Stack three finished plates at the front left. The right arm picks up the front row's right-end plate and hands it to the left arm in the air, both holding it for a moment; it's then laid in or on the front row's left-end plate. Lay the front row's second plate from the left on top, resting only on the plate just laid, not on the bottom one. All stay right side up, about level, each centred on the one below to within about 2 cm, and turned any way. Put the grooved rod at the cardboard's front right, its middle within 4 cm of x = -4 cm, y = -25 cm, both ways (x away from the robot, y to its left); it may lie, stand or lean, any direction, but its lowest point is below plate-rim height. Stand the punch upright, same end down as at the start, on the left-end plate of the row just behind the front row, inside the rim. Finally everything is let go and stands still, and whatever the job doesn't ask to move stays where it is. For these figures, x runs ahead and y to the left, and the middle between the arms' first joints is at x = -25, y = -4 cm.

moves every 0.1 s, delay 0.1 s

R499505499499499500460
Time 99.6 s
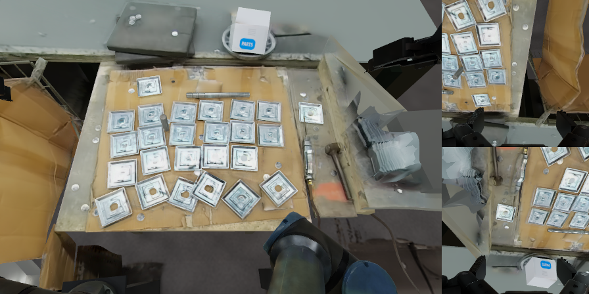C563 R584584337496587550401501490088 L402589318495590544400499490088

R498509498498498500460
R493530493494494500460
R489546488491491500460
R485563484488488501464
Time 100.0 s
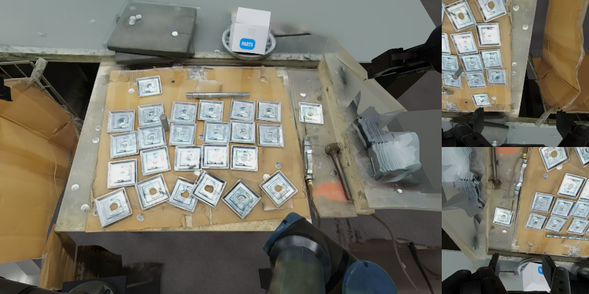C563 R583590335494589546401500486051 L402589318495590544400499490088

R484567483487487501473
R484570483486486501483
R484570483486486500500
R484569483486486500500
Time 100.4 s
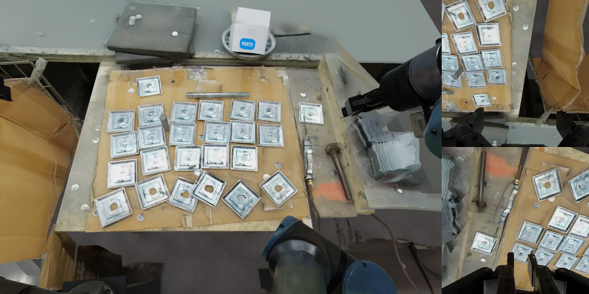C563 R577612330487594531404496472020 L402589318495590544400499490088

R484570482486486500500
R484569482486486501500
R484570482486486501500
R484569483487486501500
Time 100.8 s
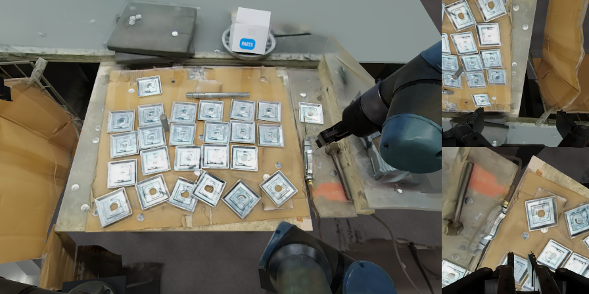C563 R571641323482598508412488455019 L402589318495590544400499490088

R485568483487486500500
R488555486489489500500
R490543489491491500500
R495523494495496500500
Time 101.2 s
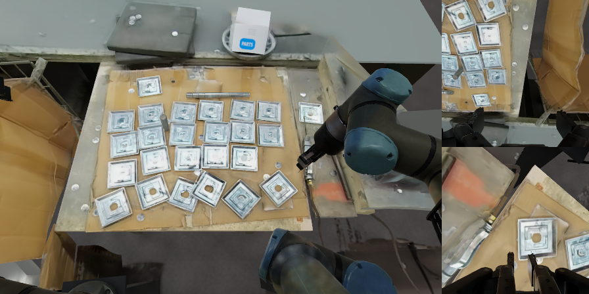C563 R566663317482598490420479444019 L402589318495590544400499490088

R497511497498498500500
hold
hold
hold
